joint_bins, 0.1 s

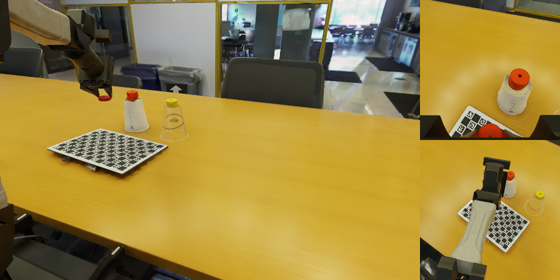R joints 23 113 93 -17 -2 1, 495 222 157, 72 36 -59, 42 -91 -4, 35. Camera -82 -365 377, 83 34 -45, 38 -93 0

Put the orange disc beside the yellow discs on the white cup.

126 138 150 119 128 127 112
